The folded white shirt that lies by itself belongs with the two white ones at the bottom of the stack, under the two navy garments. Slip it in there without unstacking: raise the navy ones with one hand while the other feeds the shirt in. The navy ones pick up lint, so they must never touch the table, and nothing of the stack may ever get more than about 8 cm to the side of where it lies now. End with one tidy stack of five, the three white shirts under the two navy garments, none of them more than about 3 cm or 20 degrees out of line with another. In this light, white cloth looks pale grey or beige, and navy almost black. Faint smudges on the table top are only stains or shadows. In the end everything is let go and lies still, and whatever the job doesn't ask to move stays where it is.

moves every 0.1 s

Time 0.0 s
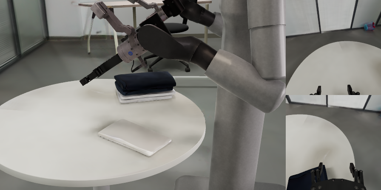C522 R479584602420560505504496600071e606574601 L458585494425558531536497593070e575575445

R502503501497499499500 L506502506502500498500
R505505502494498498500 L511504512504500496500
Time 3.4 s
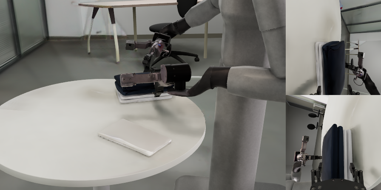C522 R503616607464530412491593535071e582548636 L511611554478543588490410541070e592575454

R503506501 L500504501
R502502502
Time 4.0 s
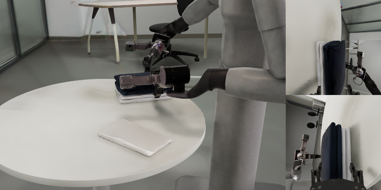C522 R503617607465530411492593535071e579544638 L511612554479542588490409541070e591575453

Re502502499
Re503503499
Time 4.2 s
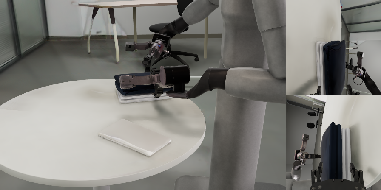C522 R503617607465530411492593535071e579544638 L511612554479542588490409541070e591575453

Re503503499
Re503503499
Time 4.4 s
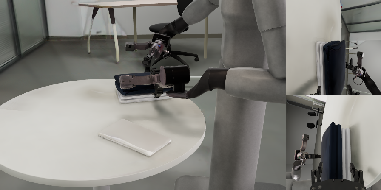C522 R503617607465530411492593535071e578544638 L511612554479542588490409541070e591575453

R498502497 L499502504
R497504494 L498503507
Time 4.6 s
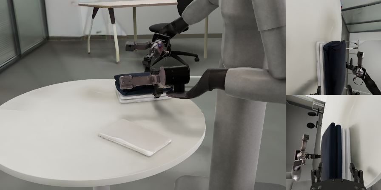C522 R503617607465530411492593535071e578544637 L511613555479542588490409541070e590575454

R495508486 L496505514500499501500
R493511482500499500500 L495506519
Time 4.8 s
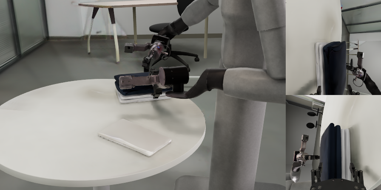C522 R502619605465531411491593535071e577545636 L510614558478542588490409541070e589576455

R493508482 L496502522e487504508
R494505484 L495498522e485504506
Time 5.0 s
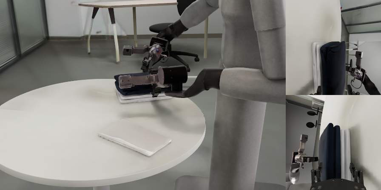C522 R500621602466531411491593536071e576547635 L509614562477542588490409540070e587577457

R496502486 L495496521
R497501487 L495495521
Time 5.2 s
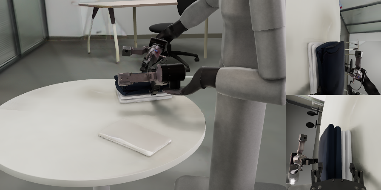C522 R500621600466531411491593536071e576547635 L509614565478542588490409541070e585577458

R498501492 L494496521
R499500495 L494497520e483503505
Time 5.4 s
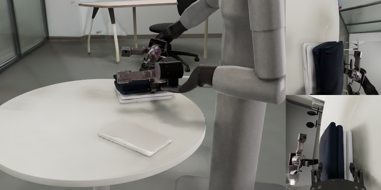C522 R499621598466531411491593536071e576547635 L507613569478542588490409541070e584578461

R500496498 L495498518e481502501
R500492499 L497499515
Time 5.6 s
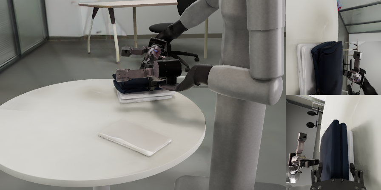C522 R499620598466531411491593535071e577547635 L506613574477542588490409541070e579578462

R500486500 L498500511
R501482499 L499500508
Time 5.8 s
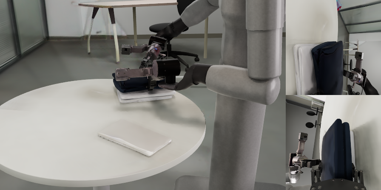C522 R499618599466532412492593537071e578545637 L506613575478542588490409541070e578579462

R500482497498499500468 L500499503499500500500e489500492
R500486494498499500468 L501498500e488500488
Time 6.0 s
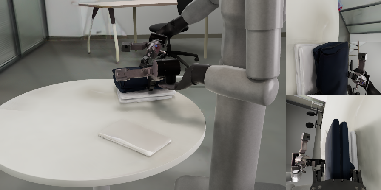C522 R499615599466532412492593536054e580544638 L506614575477543587489410542071e576579461

R500491493498499500460 L505497487495506502500
R500493494498499501460 L509496475493509502500
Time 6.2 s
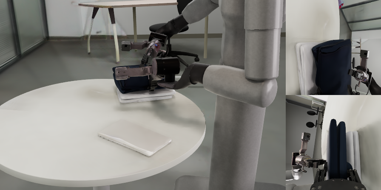C522 R499614598467531411492593536045e580543639 L508613572482546587492411546071e574578457

R499494496499500501460 L503498465491509503500
R499494497499500500460 L499501462490509503500
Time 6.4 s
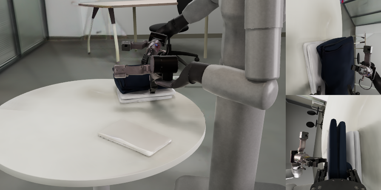C522 R500614598467532411492593536044e581543639 L509613565487552585497414552071e573577453

R499494498498500500460 L496501466491508503500
R498488497496500500490 L491502467492507502493
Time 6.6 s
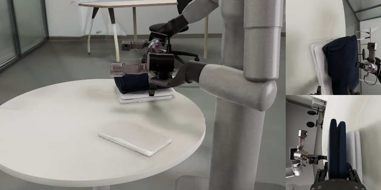C522 R500613597467531411492593535043e581543639 L508614558492557582501418557070e570576448

R498482497495500500490 L487503466492507502493
R498479497494500500490e499492505 L484504464491508503495
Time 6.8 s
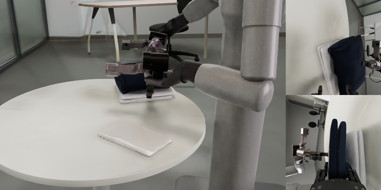C522 R500611597467528410493594532042e581542640 L506615552496561579506421561065e567575445

R497484498496500500460 L489503476494505502500
R498480498495500500460 L488503476494504502494
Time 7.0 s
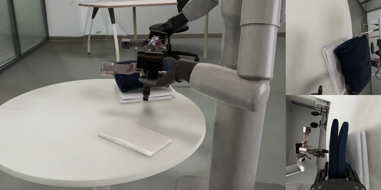C522 R500608597467527409494595530041e581540640 L504615547498564577509424564063e563574443

R498473497492500499460 L489505470493507502494
R498468497490500499490 L483506463491508503500e473484475
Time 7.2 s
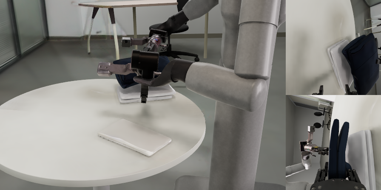C522 R500604597468522408495597525041e581539641 L502616541501568574514427567059e560572440

R497476497493500500490 L488504475494505502500e476484478
R496482498495500500490 L489504475493505502495
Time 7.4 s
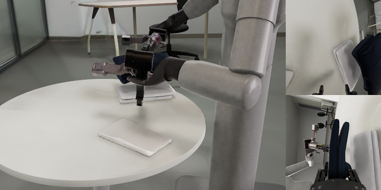C522 R500600597468520407496597522041e582539642 L499617536503571570517430570058e555569435

R497483498496500500490 L491505471492507501495
R497481498495500501490 L485506464491508502500e475479480
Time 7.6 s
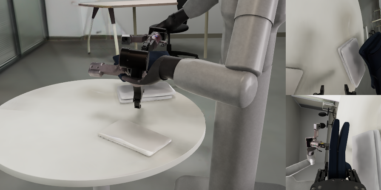C522 R500598596468518407496598520041e582538642 L497618530506575566522434572055e551566433

R497486498496500501490 L490504476494505502500e478479481
R497491498 L489504474493506502495
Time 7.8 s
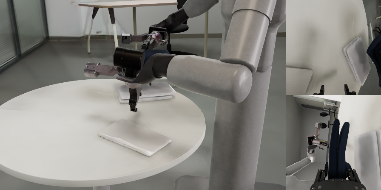C522 R500597596468517407496598519041e582538642 L495619525508578562525438574054e547562429

R497493498 L491505471493508501495
R497493498 L485505465492508502500
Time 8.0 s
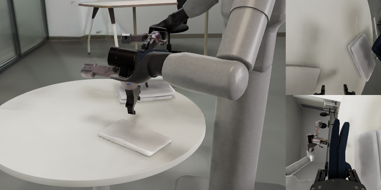C522 R500597596468517407496598519041e582538642 L493620518510581558531442576050e544559427

R497493498 L490504476494505502500e483480487
R498494499 L490503477494505502494e482477487
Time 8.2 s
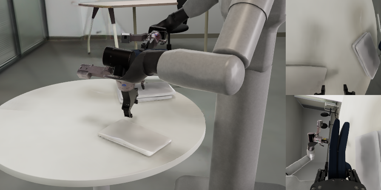C522 R500596596468516406496598518041e582538642 L491621514511583555534445576049e541556425

R498497499 L489505468491508502494
R499498500 L486505464491508502500
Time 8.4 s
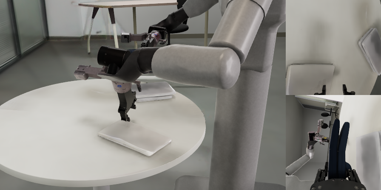C522 R500595596468515406496598517041e582538642 L489622507513586549539450577045e537552424

L491503477495505501500
L490504474493505501495
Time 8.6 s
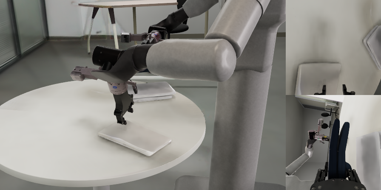C522 R500595596468515406495598517041e582538642 L487622504514588546541453578044e535548422

L490505470492507501495e479469493
L486505464491508502500
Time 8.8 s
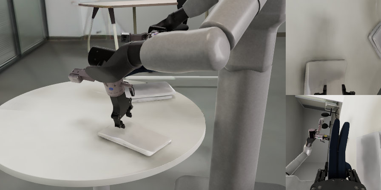C522 R500595596468515406495598517041e582538642 L485624497516590539547458578040e530541421

L489503474493505502500
L495504480494505501500
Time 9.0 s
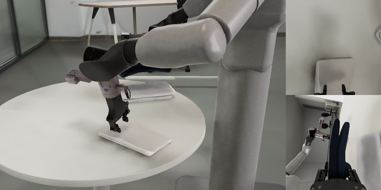C522 R500595596468515406495598517041e582538642 L483625492516592535550462578040e528538420

L499506481494506501500e492485498
L498506480494505501500
